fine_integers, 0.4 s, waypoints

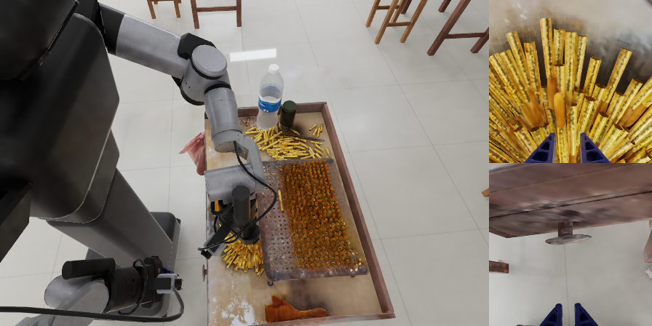R 161 -186 -26, 54 27 -80, 8 -96 -28, 10. L 340 -88 35, -1 -18 -98, -76 64 -10, 19. Camera 356 -321 825, -1 53 -85, 100 2 0
16054,-18562,-2557,-27302,70,-8184,1044,34016,-8842,3484,12816,-27618,2387,1872

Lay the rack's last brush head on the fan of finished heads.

16072,-18561,-2564,-27294,74,-8159,908,34243,-8670,3482,12877,-27685,2369,1918
